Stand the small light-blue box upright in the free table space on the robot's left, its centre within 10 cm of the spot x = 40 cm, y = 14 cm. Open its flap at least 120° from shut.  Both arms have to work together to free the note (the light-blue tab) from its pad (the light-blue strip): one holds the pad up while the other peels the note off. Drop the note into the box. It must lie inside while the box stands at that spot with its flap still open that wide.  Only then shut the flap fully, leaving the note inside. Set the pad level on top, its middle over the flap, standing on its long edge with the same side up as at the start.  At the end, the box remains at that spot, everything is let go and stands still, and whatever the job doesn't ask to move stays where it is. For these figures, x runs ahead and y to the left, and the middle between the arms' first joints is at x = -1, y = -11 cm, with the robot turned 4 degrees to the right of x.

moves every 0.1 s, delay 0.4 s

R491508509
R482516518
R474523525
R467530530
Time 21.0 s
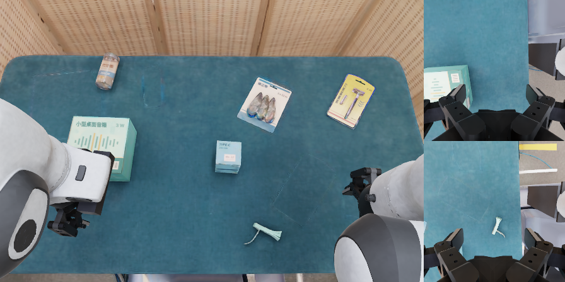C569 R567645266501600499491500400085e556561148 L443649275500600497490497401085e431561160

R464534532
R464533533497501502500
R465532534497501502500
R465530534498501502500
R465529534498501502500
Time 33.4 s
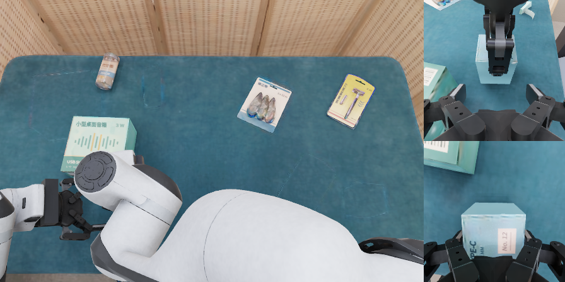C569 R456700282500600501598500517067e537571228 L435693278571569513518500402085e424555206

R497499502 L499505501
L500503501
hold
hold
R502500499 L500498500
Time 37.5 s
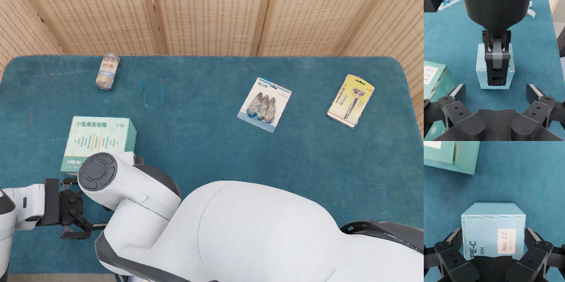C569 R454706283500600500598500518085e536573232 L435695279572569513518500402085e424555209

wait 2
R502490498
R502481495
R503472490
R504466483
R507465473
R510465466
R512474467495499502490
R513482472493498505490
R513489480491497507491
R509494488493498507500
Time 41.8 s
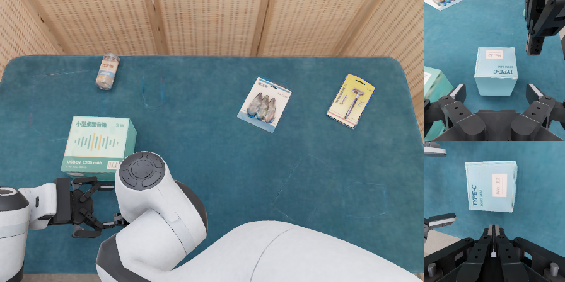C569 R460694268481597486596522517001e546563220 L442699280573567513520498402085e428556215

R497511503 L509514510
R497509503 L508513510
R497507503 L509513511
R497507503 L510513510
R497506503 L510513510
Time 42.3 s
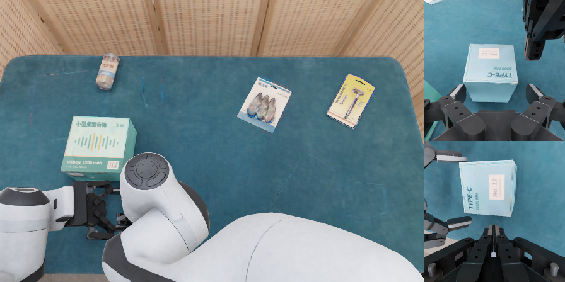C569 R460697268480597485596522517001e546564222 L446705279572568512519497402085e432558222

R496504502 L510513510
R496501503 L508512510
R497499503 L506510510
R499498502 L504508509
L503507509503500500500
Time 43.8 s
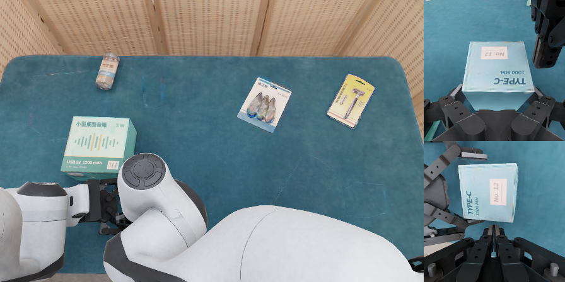C569 R459699269481597486596521518001e545566225 L451710282572568513519499402085e438562230

L501498499
L501498499
L501498499
L501498499
L501498499500500500460
L501498499500500500460
L501498499500500500460
L501498499500500500460
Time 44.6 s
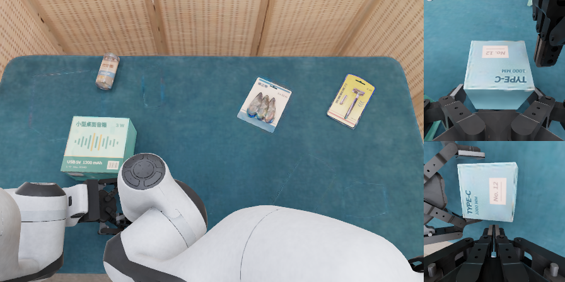C569 R459699269481597486596521518001e545566225 L450710282572568514519500402085e437562230

L501498499500500500460
L501498499500500500460
L501498499500500500460
L501498499
L501498499
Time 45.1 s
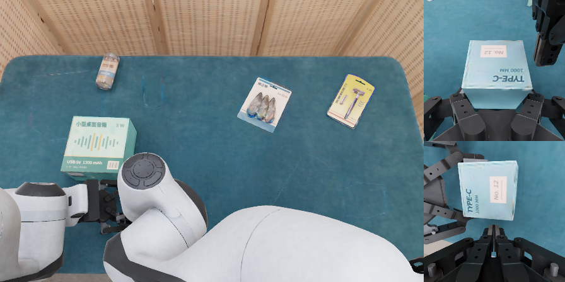C569 R459699269482597486596521518001e545566224 L450710282572568514519500402066e437562230

L501498499
L500498499
R499500505500499500499
R497499510
R496499513
R496500514
R496502512
R496504509
R496501506
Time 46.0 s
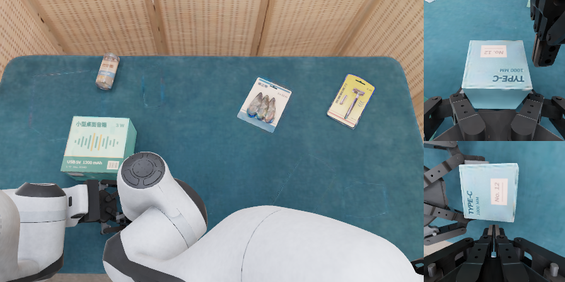C569 R459698270482597486596520518001e545566224 L451709282572568514519500402066e437561229

R496498505
R496493505
R496489506
R495485507
R495482509
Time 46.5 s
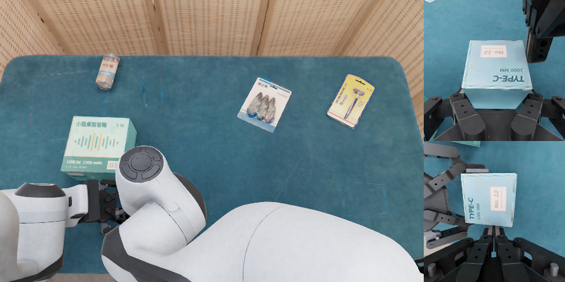C569 R459697272482597486596520518001e545566224 L451709282572568514519500402066e437561229

R495480511
R495479512
R494479515
R494479518
R493480521500500503499
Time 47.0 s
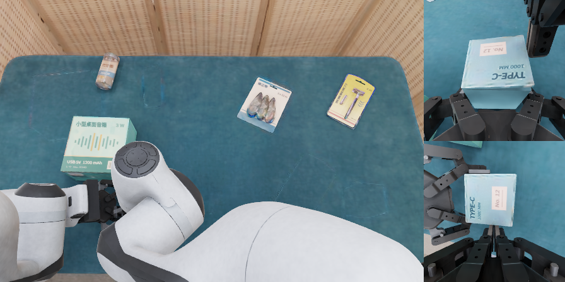C569 R459693273484598486596519519001e546565223 L450709282572568514520500402066e437561229

R493481523500499503499
R492483526500499504499
R492485529500499504499 L501500498
R492488532500499504499 L502500499
R492492533499499504499 L503500499
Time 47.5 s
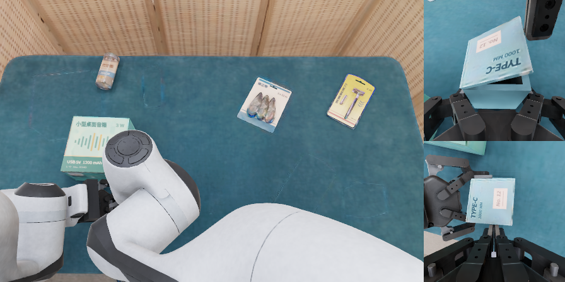C569 R458687276485598486597517519001e546564221 L450709283572568514520500402066e437561229

R492498532498498503499 L502500501
R489504531498498503499
R488508523498497503499
R487512522498497503499
R487514520498496502499
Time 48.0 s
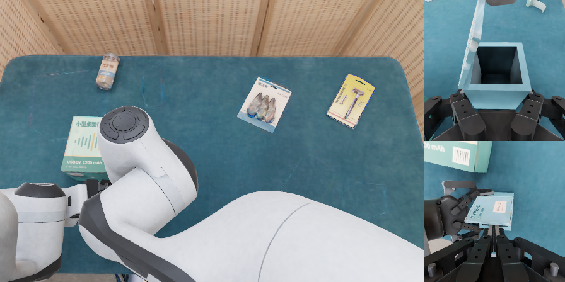C569 R457680284484598488597518517001e546564222 L450709282572568513519499402066e437561229

R487514519498496502499
R488513516498497502499
R489513514498497502499
R490514513498497501499
R490514513499497501499
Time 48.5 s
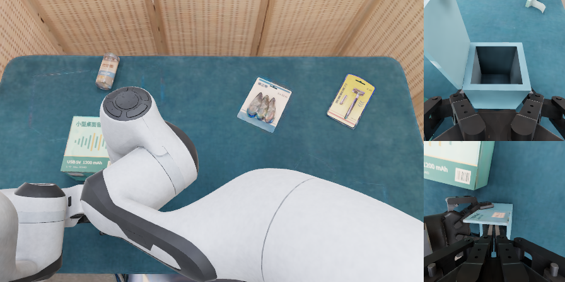C569 R457680291483598488597519517001e546566226 L450709282572568513519499402066e437561229

R490515514499497501499
R489515514499497501499
R490515512499497501499
R491513509498498501499
R491512507498498501499
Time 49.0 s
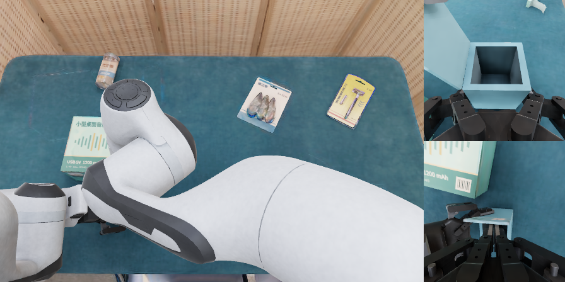C569 R456681295483598487597519517001e546569230 L450709282572568514519499402066e437561229

R492511506
R492511505
R492511505
R493510504
R495508504
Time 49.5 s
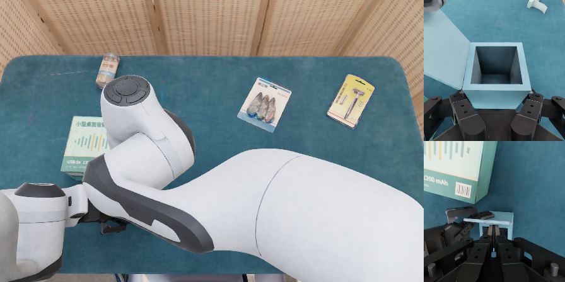C569 R455682297483598486597520517001e545571232 L451709282572568514520499402066e437561229

R497504503
R499500502
R501498501
R502497499
R502497498
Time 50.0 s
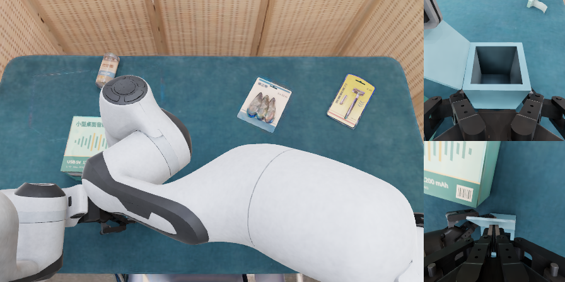C569 R453685298482597485596520518001e544573234 L451709282572568514519500402066e437561229

R502497498
R502497498
R502497498
R502497498
R502497498
R502498498
R502499498
R501500498
R501501498
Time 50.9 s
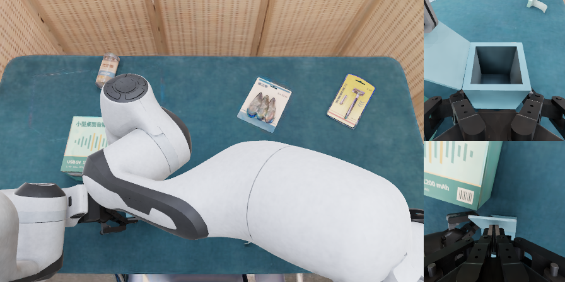C569 R453685299482597485596521519001e544574235 L451709282572568514519500402066e437561229

R501501498
R501501498
R501501498
hold
hold
hold
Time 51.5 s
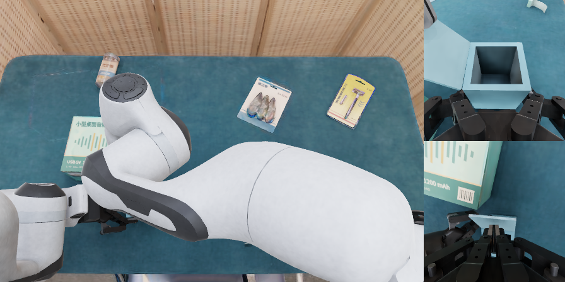C569 R453685298482597485596520519001e544573235 L451709282572568514519500402066e437561229

hold
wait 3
R510491495500504501499 L500500500500500500519
R521482490500507500499 L500500500500500500519
R530474484500510500499 L500500500500500500519
R535477482500517498514 L500500500500500500515
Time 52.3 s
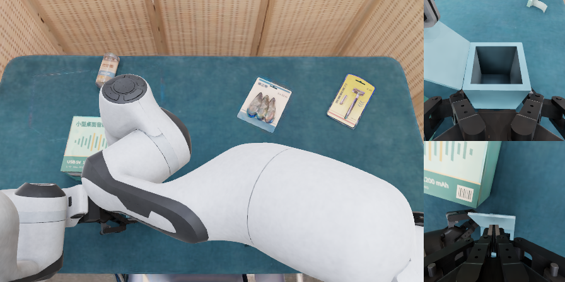C569 R453685298483597485596520519001e545572233 L450709282572568514519500402066e437561229

R537484481500522497500
R537494482499526496505
R536502482499528497493
R535505484499528497495 L498498500
R536506486499529497500 L495496499
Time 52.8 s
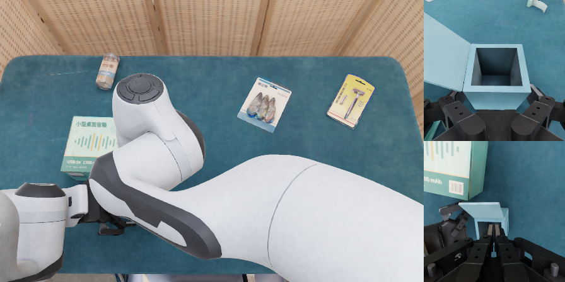C569 R462679295482597487598519506014e547566226 L450709282572568514519500402085e437561229

R536505487499529497505 L493493499
R535504487499529497500 L491491498
R535503487499529497506 L490489498
R534502487499529497500 L490487497
R534502487499529497506 L491485497
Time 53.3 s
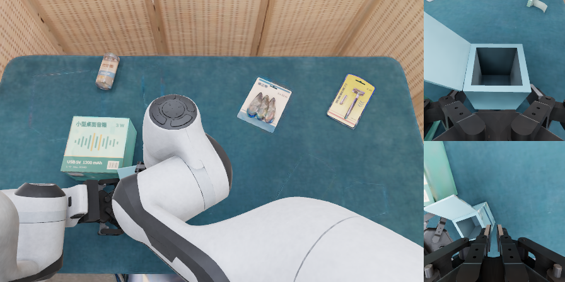C569 R476681289483598491595514472010e549560213 L450709282572568514520500402085e437561229

R533502488500529498500 L492483497
R533502488500528498505 L493481497
R533502488500528498500 L493479497
R533502487499528497505 L493478496
R532501488499529497500 L494477496
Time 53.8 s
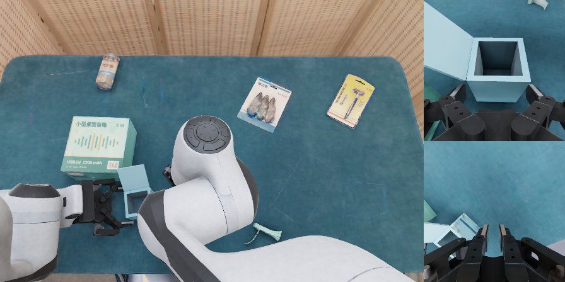C569 R489684284485599495580509440018e549557204 L447709282571569514520500402085e436561229

R531501488500529497505 L494478495
R530501489500529498500 L495478495
R531502489500528498505 L495478494
R531502489500528498500 L495479493
R531502489500528498505 L495479493
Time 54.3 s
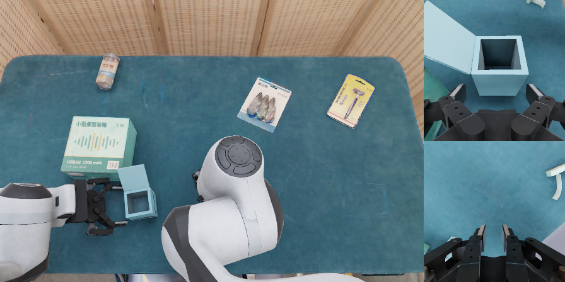C569 R502687280488599498557505418023e548555196 L444707282571569514519501402085e434560227

R530502489500528498500 L496479492
R530502489500528498506 L496479492
R530502490500528498500 L496479491
R529503490500528497506 L496479491
R528505491499528497500 L497479490
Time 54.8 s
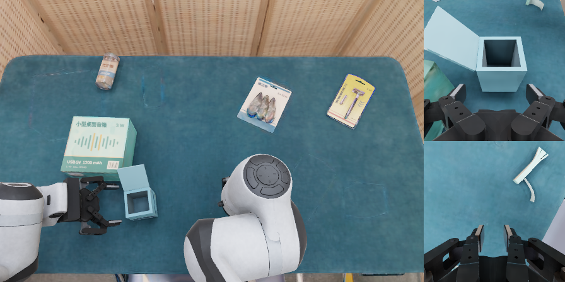C569 R517690275492600500522502402031e547554188 L440704282571569514519501402085e432559223

R527510491500526498505 L498480490
R525513492500523498500 L499481490
R521515493500520498500 L500482490
R511510496500513499500 L502484490
R506509499500510499500 L503485490
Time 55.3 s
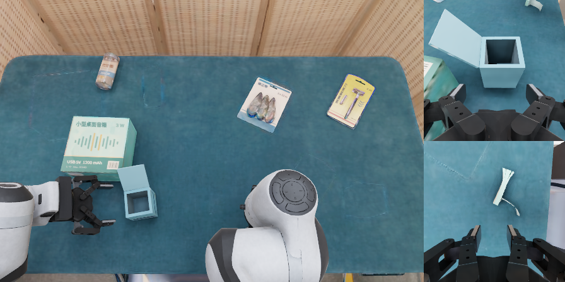C569 R530694270497600500487500401037e546554184 L437701282571570514519501402085e430558220

R503509501500509500500 L504487490
R502509502500508500500 L505487490
R502510502499507500500 L505488490
R500510502499506500500 L505488490
R498511503499505500500 L505487492
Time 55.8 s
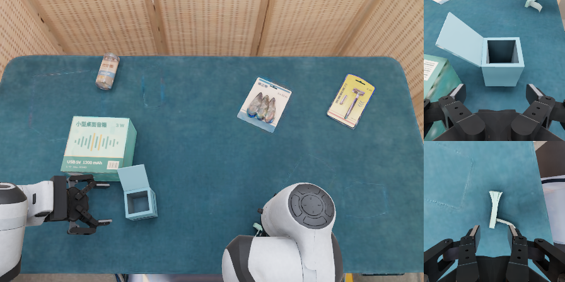C569 R539698267499600501468500405040e546554184 L436700282571569514519501402085e428557218

R497511503499504501500 L504488497
R496511503499504501500 L503490501
R495510504499504501500 L501493503
R493508505499502501500 L499498503
R491506506 L498501502
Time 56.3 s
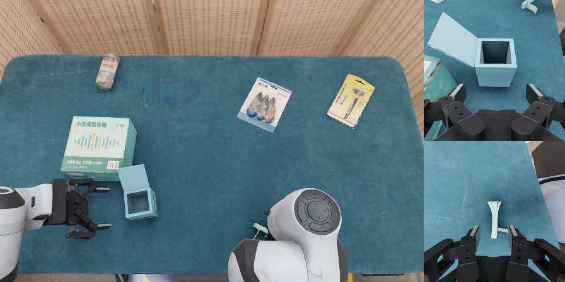C569 R542700265501600501460501408040e546554185 L436699279571569512519498402085e427556215

R490505506 L498503501
R490504506 L499504500
R490504506 L499504500
R490504506 L499503500
R492503506 L499503500
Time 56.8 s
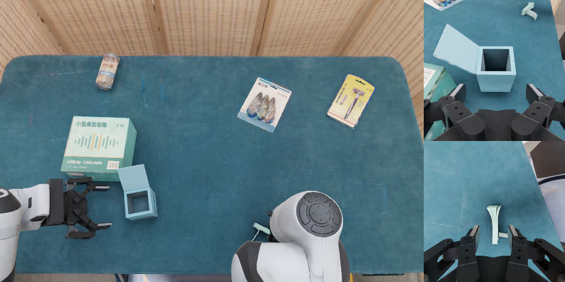C569 R544702265501600501457501410040e547554188 L437696280572568514520500402085e426555211

R494501506 L499503500
R497500505 L499503500
R500499502 L499503500
L499503500
R502499498 L499503500
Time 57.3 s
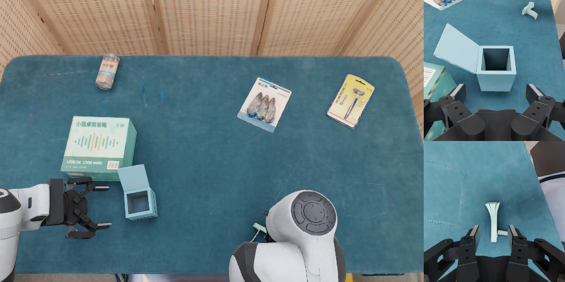C569 R542703266500600500457500410040e548554190 L437696280572568515520500402085e426555211

R502499498 L499503500
R502499498 L499503500
R502499498 L499503500
R502499498 L500502501
R502499498
R502499498 L500499503
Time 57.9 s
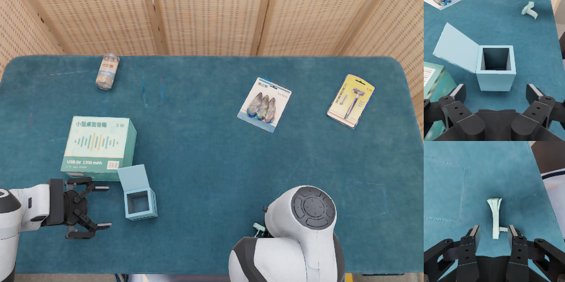C569 R541703267500600500457500410040e548554192 L437696279572568514520500402085e426556211

R502499498 L499499503
R502499498 L499499503
R502499498 L499499502
R502499498
R502498498
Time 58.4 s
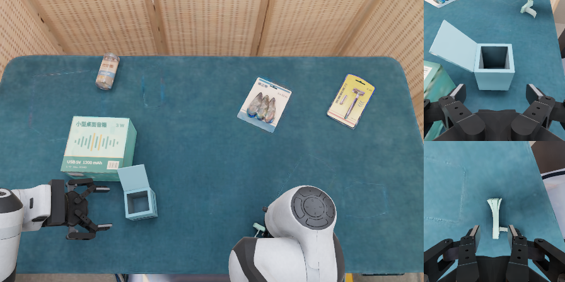C569 R541703267500600500457500410040e548554192 L437697279572568513519499402085e426556212

R501498499
R500508499
R499516498
R499518499
R496523500
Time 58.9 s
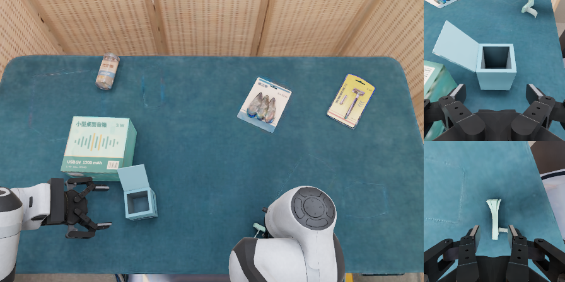C569 R541703266500600500457500410040e548554192 L437697280572568514519499402085e426556212

R492525501500502504500
R490525503500503505500
R488523503499503505500
R488521503499502505500
R488518505499502505500
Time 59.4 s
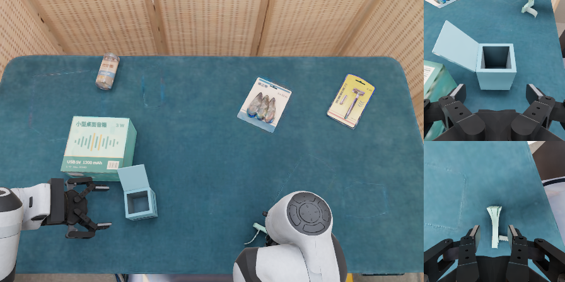C569 R544706265504600501459502409040e550554194 L437697280572568514519499402085e426556212

R489514507500502505500
R489514508500503506500
R489514509500503506500
R488512509500502505500
R487510508500502505500
